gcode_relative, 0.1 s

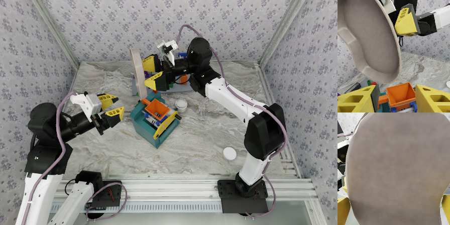R 296 77 401, -29 96 5, 91 29 -29, 93. L 194 157 379, 58 -81 -7, -81 -58 -9, 36. Camera -112 -3 855, 50 1 -86, 0 -100 -1

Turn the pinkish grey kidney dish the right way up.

T1 G91 G1 X0.0 Y0.0 Z0.0 A0.0 B0.0 C0.0 S85.8
T2 G91 G1 X0.0 Y0.0 Z0.0 A0.0 B0.0 C0.0 S36.2
